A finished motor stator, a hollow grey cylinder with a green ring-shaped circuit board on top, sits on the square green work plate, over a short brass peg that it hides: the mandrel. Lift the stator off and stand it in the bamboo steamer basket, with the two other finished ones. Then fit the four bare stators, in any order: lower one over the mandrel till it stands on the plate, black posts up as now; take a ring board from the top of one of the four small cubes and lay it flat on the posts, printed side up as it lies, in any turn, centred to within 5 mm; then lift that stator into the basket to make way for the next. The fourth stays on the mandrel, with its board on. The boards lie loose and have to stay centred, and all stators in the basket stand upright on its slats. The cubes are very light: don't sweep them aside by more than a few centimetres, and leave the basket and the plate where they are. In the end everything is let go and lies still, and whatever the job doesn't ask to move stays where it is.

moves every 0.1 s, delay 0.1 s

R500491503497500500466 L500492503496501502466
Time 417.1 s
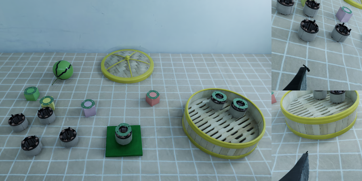C542 R575600293494539592600505505092 L437599291514540591595468500092

R500483505495500499466 L499484507493501505466
R498468515491499499479 L497473519489501508480
R496458523489498498500 L496466529486501510500
R490460529488496498500 L494472532487500509500
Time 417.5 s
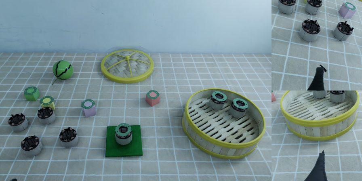C542 R574591297493549587600505505065 L437592297511553584597475503066

R485466531489493497500 L493479531490499508500
R486478524492494498500 L493489522493499506500
R484484524493493497500 L492493521493499505500
R479486526492491497500 L491495522493498504500
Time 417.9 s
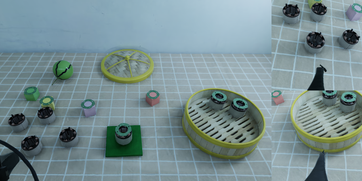C542 R569583306487558581599504512065 L434588305506561579598483506066

R473487528492489497500 L491496525493498504500
R469489528493488496500 L491496525493498503500
R466493526493488497500 L489498525494498503500
R465495525493488497500 L488499525494498503500
